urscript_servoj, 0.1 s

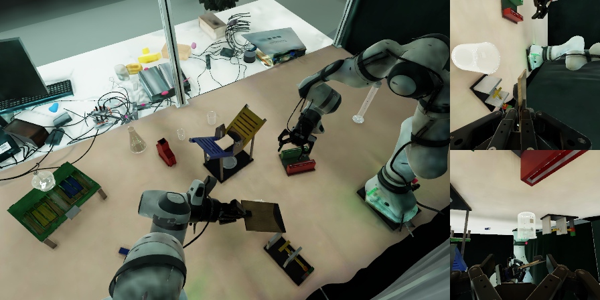R joints 51 15 -35 -143 77 95 22, 294 -198 169, -42 84 -34, -89 -45 0, 88. L joints -16 -35 -32 -169 -96 107 39, 119 124 267, -39 -82 -41, -10 -40 91, 6. Camera -189 381 1154, 52 -29 -80, -49 -87 0
servoj([0.8820, 0.2565, -0.6179, -2.5013, 1.3428, 1.6660, 0.3831]) # right
rq_move(2) # right
servoj([-0.2801, -0.6128, -0.5516, -2.9455, -1.6839, 1.8704, 0.6789]) # left
rq_move(239) # left

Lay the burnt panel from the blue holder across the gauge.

rq_move(1) # right
servoj([-0.2706, -0.3739, -0.6078, -2.9398, -1.8513, 1.8685, 0.9700]) # left
rq_move(254) # left
